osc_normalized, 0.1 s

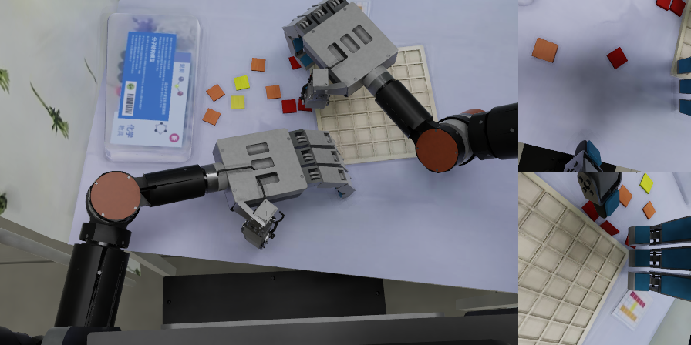R 519 -72 39, 3 0 -100, -100 0 -3, 28, tips -101 -66 136, -95 -105 132, -70 -122 129, -44 -137 125. L 270 -2 34, -13 15 -98, 70 -69 -20, 141, tips -105 37 147, -155 201 129, -125 218 128, -93 232 128. Camera 85 36 907, 28 -1 -96, -4 -100 0

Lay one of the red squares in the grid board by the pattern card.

[0.006, 0.000, -0.025, 0.000, 0.000, 0.000, 0.55, 0.000, 0.000, 0.000, 0.000, 0.000, 0.000, 0.000, 0.000, 0.000, 0.000, 0.000, 0.000, 0.000, 0.000, 0.000, 0.000, 0.000, 0.000, -0.96, 0.000, 0.000, 0.000, 0.000, 0.000, 0.000, 0.000, 0.000, 0.000, 0.000, 0.000, 0.000]
